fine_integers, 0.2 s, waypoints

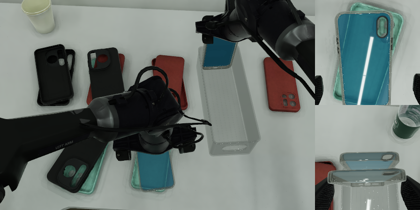R 519 -136 158, 54 8 -84, 12 -99 -1, 74. L 276 -3 67, 10 1 -99, 21 -98 1, 99. Camera 20 -28 691, 50 4 -86, 8 -100 0
51871,-13572,15831,-29639,-1796,-8723,7431,27555,-279,6683,-31168,-3394,-1601,9852

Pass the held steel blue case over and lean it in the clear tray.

52078,-13774,14273,-29736,-1681,-8635,6392,27347,-12,5116,-31090,-3383,-1513,9980
